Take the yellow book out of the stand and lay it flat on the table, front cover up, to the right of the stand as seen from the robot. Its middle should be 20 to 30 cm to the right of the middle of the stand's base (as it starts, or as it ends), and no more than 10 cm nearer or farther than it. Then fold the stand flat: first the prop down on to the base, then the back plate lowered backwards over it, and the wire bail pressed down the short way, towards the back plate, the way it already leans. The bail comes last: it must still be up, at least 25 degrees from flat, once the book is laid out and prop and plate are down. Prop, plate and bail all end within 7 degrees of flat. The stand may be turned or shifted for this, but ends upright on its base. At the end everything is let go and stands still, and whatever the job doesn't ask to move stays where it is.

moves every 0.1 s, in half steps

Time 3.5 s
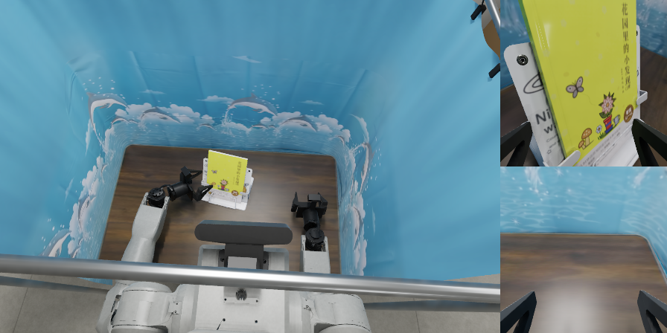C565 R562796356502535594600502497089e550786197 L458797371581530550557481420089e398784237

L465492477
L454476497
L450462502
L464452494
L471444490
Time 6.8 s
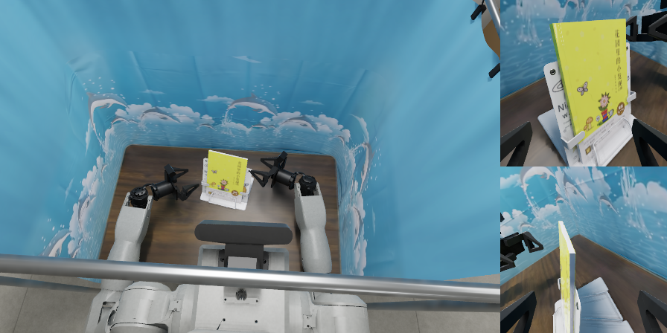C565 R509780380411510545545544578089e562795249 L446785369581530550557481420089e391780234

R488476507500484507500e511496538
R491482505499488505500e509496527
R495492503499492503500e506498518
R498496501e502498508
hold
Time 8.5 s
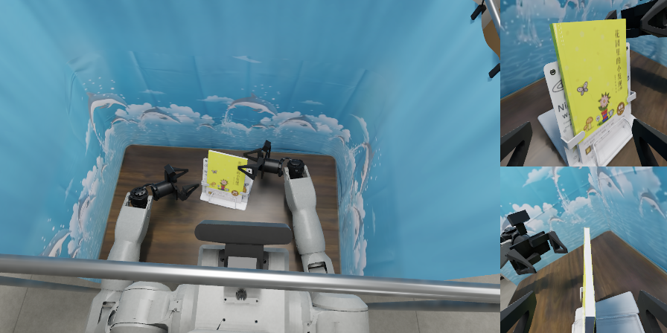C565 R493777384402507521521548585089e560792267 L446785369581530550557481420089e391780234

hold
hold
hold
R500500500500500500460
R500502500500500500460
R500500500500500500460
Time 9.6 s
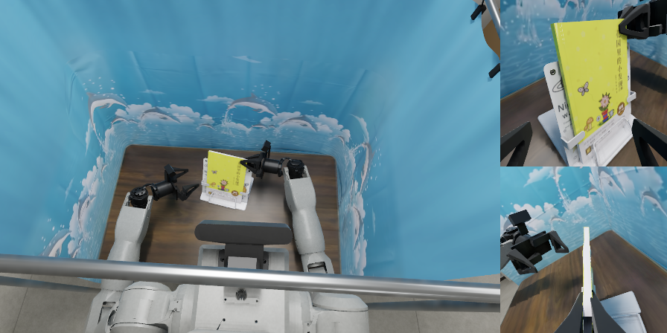C565 R493777383402506520521549585005e560792267 L446785369581530550557481420089e391780234

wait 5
R501480506502500499496e501498509
R502432522508500498496e501492532
R504378535514502496496e502484557
R506328541520502498496e502476578
R505322532521500499496e501474579
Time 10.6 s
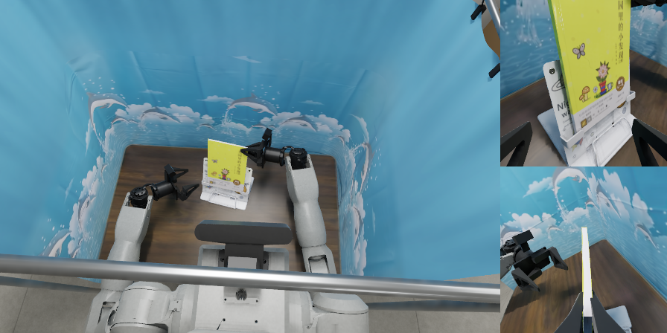C565 R494757390403510523525542587005e560790275 L446785369581530550557481420089e391780234

R500372516514498501496e499480557
R498440504505498501496e498490524
R497486495
R498504492
R499498494
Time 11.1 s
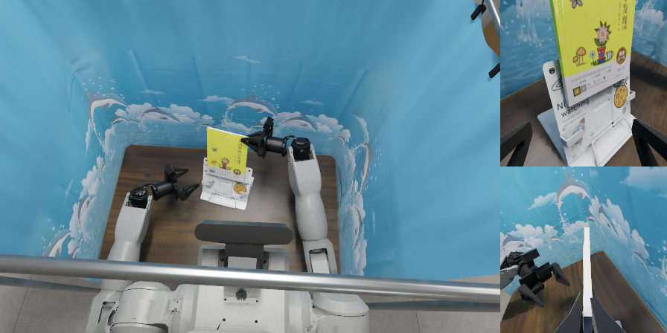C565 R495747392403509524526538589005e560787281 L446785369581530550557481420089e391780234

R497494495
R497490495
R497490495
R498494497
R499496498
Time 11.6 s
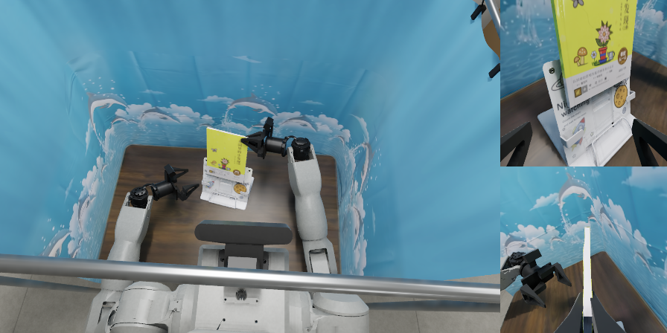C565 R494746391403509524525538589005e560787281 L446785369581530550557481420089e391780234

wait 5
Re499500498
R502500499501502502496e499502494
R503500498501504506496e499506487
R507502496501506509496e499508479
R512506493499508510496e500510472
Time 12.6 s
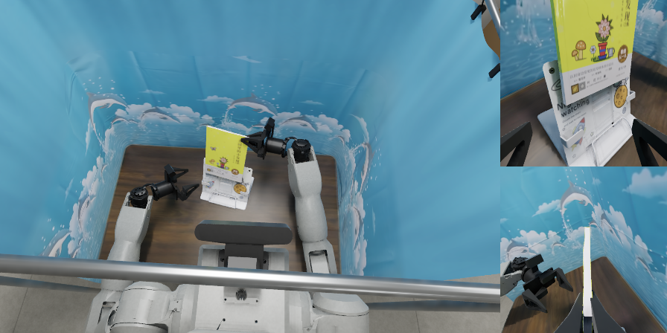C565 R495745391403505525525538589005e560788280 L446785369581530550557481420089e391780234

R514508492498510513496e498512466
R518504491499512514496e498514462
R520504490499514517496e498514457
R526504489498516520496e498514450
R530506487496516521496e498516445
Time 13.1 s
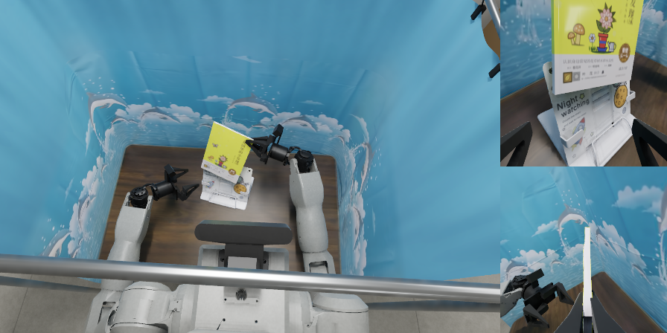C565 R500744389407490537529544585005e559791269 L446785369581530550557481420089e391780234

R535510488494518522496e496514442
R540508490493522523496e495514438
R546508487491524524496e497512432
R551510484489524525496e497512429
R558516484486526527496e495510426
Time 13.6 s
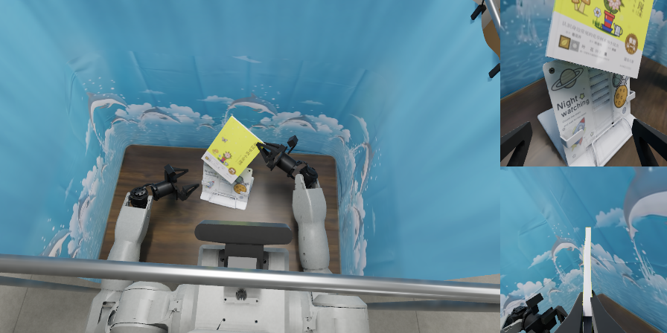C565 R511745387421475555534557575005e559794254 L446785369581530550557481420089e391780234

R562520484484528528496e496508423
R566524482482528529496e497504420
R571528479480526528496e497502420
R574534476477528528496e497498420
R578538474475528529496e496496419
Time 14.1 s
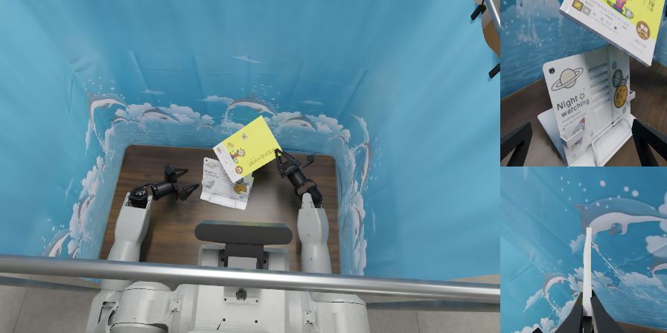C565 R529751383445469577532578554005e558795235 L446785369581530550557481420089e391780234

R575542469474528530496e496494419
R576550467473526528496e496490419
R572554461471524529496e497488420
R573558459468524528496e495484421
R567560456469524526496e496482423
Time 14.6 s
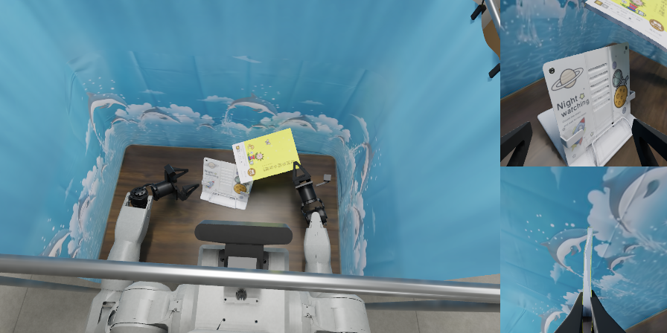C565 R546762376469479593520594528005e557793219 L446785369581530550557481420089e391780234

R561560450469522526496e497480425
R554562447468518528496e497478429
R549560445469516526496e497478432
R543560447469516523496e497476437
R535556446472514524496e497476441
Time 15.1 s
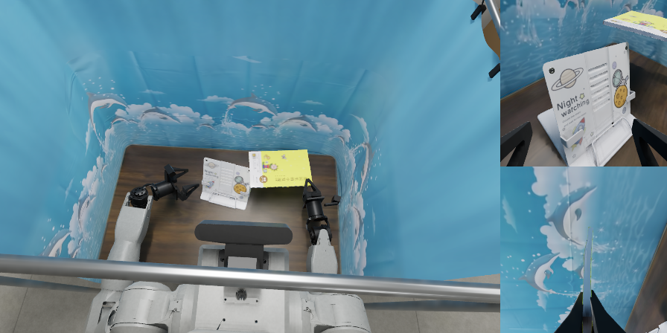C565 R560777364488502599499600498005e556788202 L446785369581530550557481420089e391780234

R530552445474512523496e498476445
R524548446473510521496e497476448
R518542448476508519496e498478454
R513536452480506517496e499478459
R512534458480506514496e500480465
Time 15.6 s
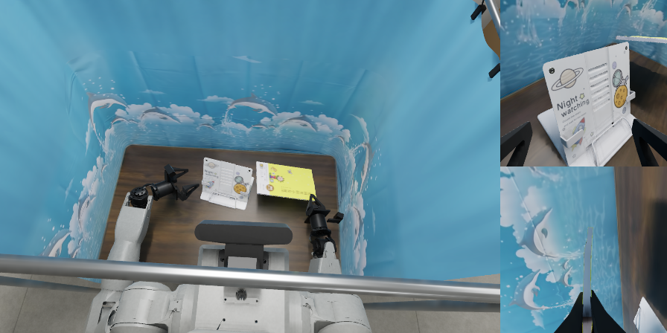C565 R565789352493522597478595477005e556783191 L446785369581530550557481420089e391780234

R509528464484504512496e500484472
R506518471489504509496e498486478
R504512479491502505496e499490482
R501508486495502503496e500494488
R503500493e501496495
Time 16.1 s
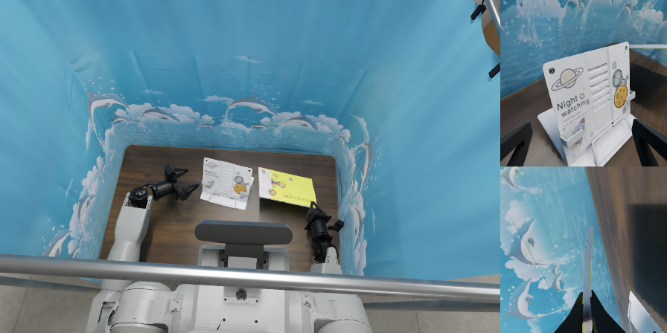C565 R566794346494531595471590468005e556780186 L446785369581530550557481420089e391780234

R502498496
hold
hold
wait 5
R503526510497498488496 L496512521502508503500
R507550519497498476496 L494526541503514505500
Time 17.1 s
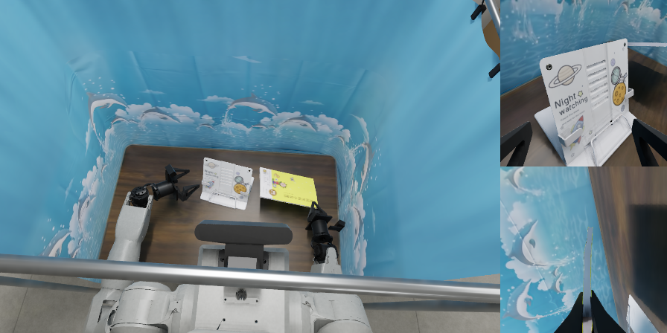C565 R568795346497531595476592469005e556780186 L447788370583531547554480418089e390780237

R507568524497496472496 L488528558505516509500
R504570523495496473496 L486518562507516508500
R506564518496496474496 L484522559507518508500
R505560516498498478496 L483528554507518508500
R502552511498498489507 L484530551507518508500
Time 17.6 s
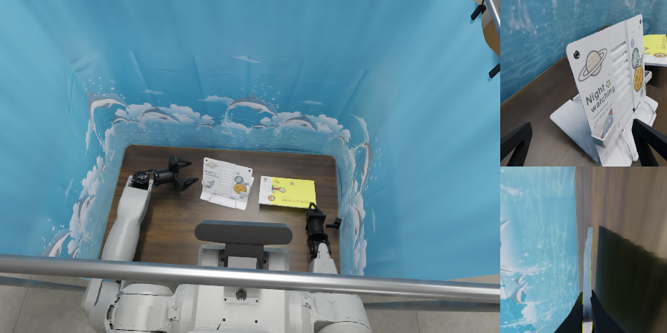C565 R569812350502534594497594466005e561782191 L444797382588535534540486410089e386778255

R500544504 L484528551507518508500
R499524503493500500517 L487528552507518508500
R498518501488500500517 L489526551507516508500
R497508502487500501530 L496526549507516508500
R499506503487500501521 L504526546507518508500
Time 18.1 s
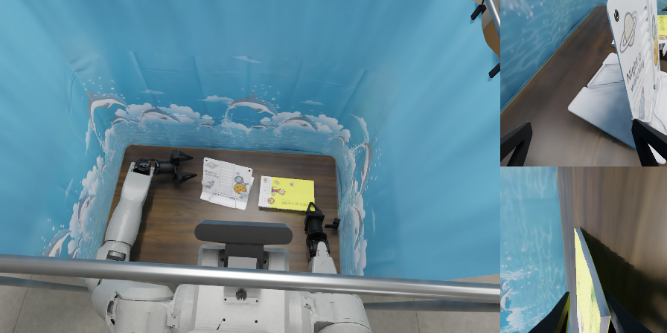C565 R569816350502540592497592460029e561783192 L442806391589539522527492404089e387775271

R499508503487500501531 L515526545506518506500
R499508503488498500522 L522524545508518505500
R499506482493498500512 L534520541507516503500
R501506462 L542514535505514504500
R499510447 L553510527505512504500
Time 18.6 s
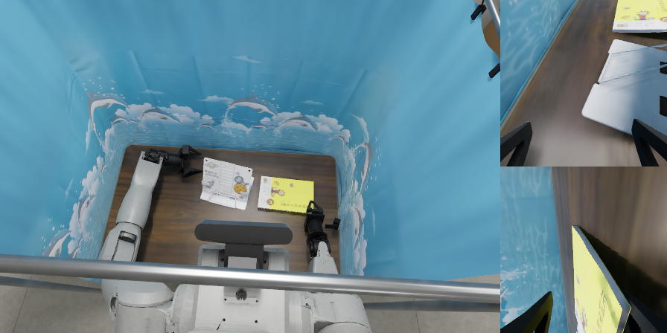C565 R569816347501545589496589455059e562782191 L449814399589544509512497401089e395774287

R497518441494500501500 L557508522504512502500
R500494446496500500509 L562502514503508501500
R500474453497500499509 L562500510503506501500
R500482472497500499506 L541494506
R499484482496500500524 L527496502
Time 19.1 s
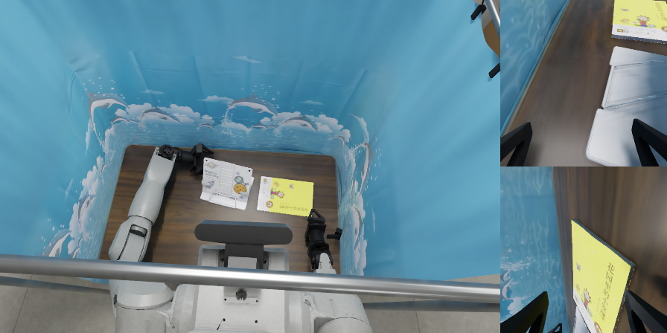C565 R568812338501545589496589455067e562776181 L461816401589545504505498400089e402775292

R500480488496500500523 L521496504
R500472488500500500513 L518494503
R500480488 L518494503
R500490488 L518494503
R501494490 L515496502
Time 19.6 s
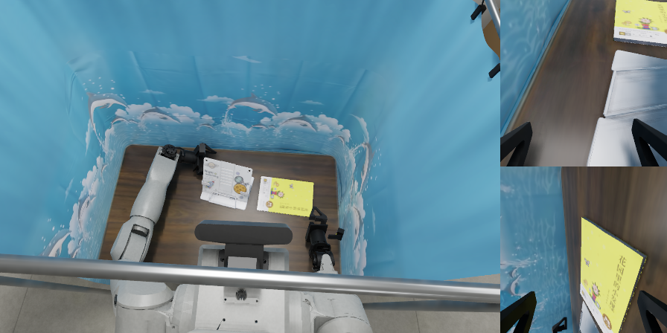C565 R568805336500545589496589455089e562775179 L465816402589545504506498400089e403776293

R502494492 L513494502
R502492492 L513494502
R502494492 L511496503
R500496493e489498497 L513496502
R503502493e487500498 L510496501
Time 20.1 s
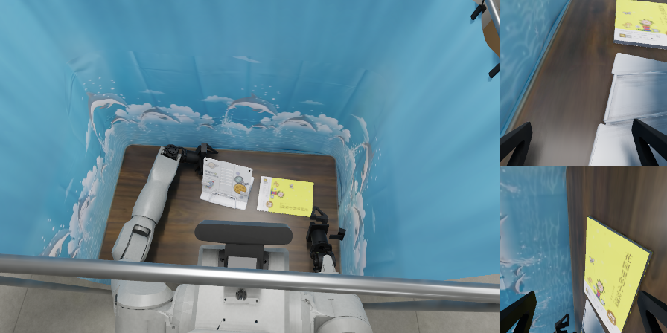C565 R568801335501545589496589455089e562774178 L466816402589545504506498400089e404776293

R501506495 L505496501
R498510497 L504496502
R500510496 L503496501
R500510496 L503496501
R498510497 L503496501
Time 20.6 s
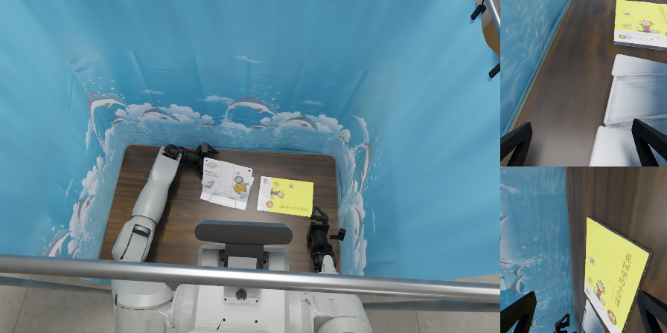C565 R568801335501545589496589455089e561774178 L467816402589545504506498400089e404776293

R499508498
R499506498
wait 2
L523506496
L546512491
L553520487
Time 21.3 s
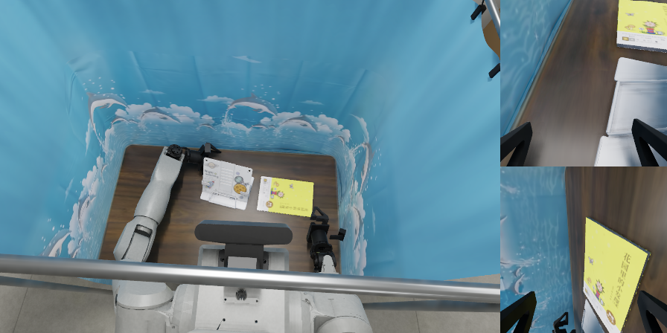C565 R568802335501546589496589454089e561774178 L470816402589546505507499400089e405776293

L547528486
L521534488
L503534489
L494534490
L494536490
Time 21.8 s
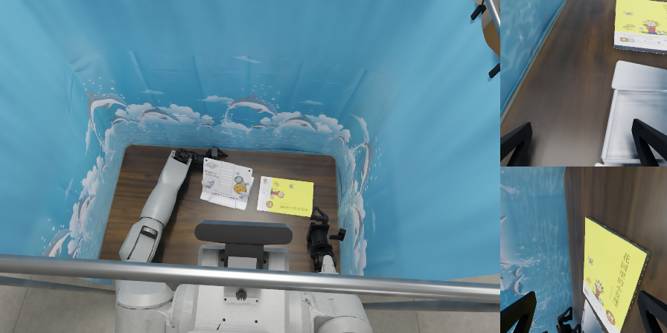C565 R568802335501546589496589454089e561774178 L477821400590544505505500400089e409779292

L492538491
L492544491
L497528490
L501510497
L494486506
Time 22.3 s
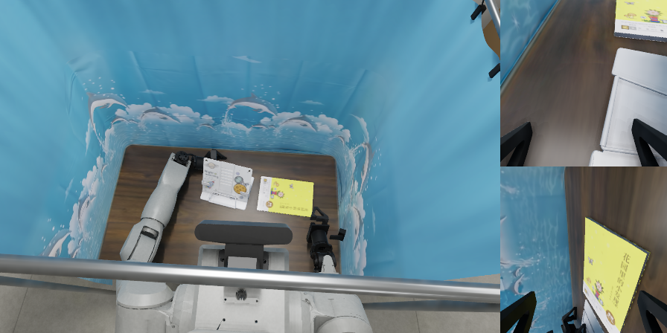C565 R568802335501546589496589454089e561774178 L476826399590544505506499400089e409779291

L490464515
L461446524502490499500
L437432531505480497500
L414436531505472497500
L407452520501470497500
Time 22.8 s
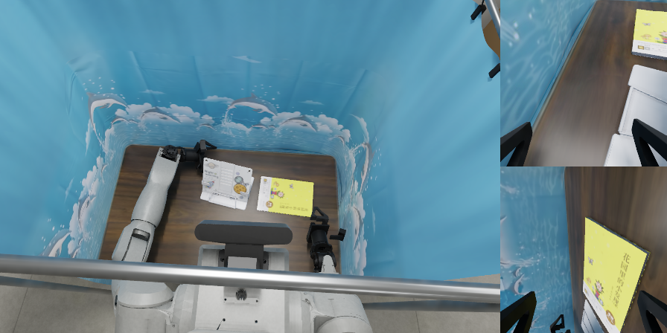C565 R568802335501546589496589454089e561774178 L464810407589542519521501402089e404778289

L446480504499482498500
L483504491
L509506492
L510502497
hold
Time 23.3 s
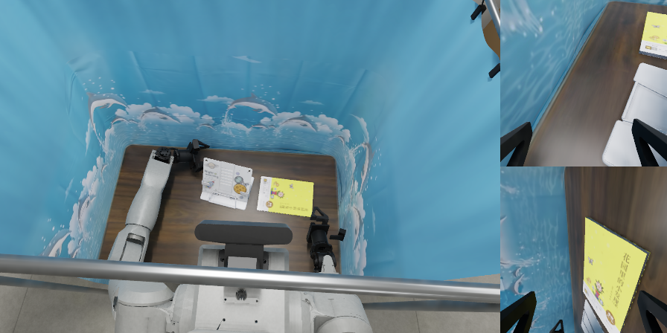C565 R568802335501546589496589454089e561774178 L459809406588542524526501403089e401778286

hold
hold
L485462506502488496466
L472422515502474492466
L482398509506470490460
